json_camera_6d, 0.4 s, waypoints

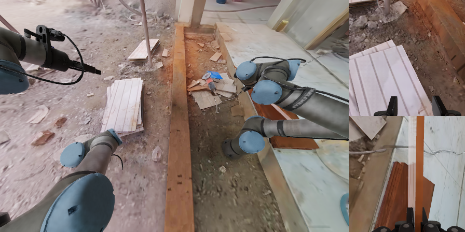R 537 -206 653, 71 -2 70, 55 -60 -58, 8. L -403 -226 496, 30 -11 95, 93 25 -27, 45. Camera 617, 4 -49 -87
{"right": {"position": [0.537, -0.206, 0.653], "rotation": [-0.430, -0.802, 0.414, 0.554, -0.596, -0.581], "gripper": 0.008}, "left": {"position": [-0.403, -0.226, 0.496], "rotation": [0.212, -0.961, -0.176, 0.930, 0.254, -0.265], "gripper": 0.045}}

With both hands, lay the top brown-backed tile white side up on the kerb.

{"right": {"position": [0.443, -0.297, 0.555], "rotation": [-0.362, -0.893, 0.267, 0.839, -0.437, -0.324], "gripper": 0.000}, "left": {"position": [-0.240, -0.226, 0.496], "rotation": [0.372, -0.826, -0.424, 0.704, 0.549, -0.451], "gripper": 0.045}}
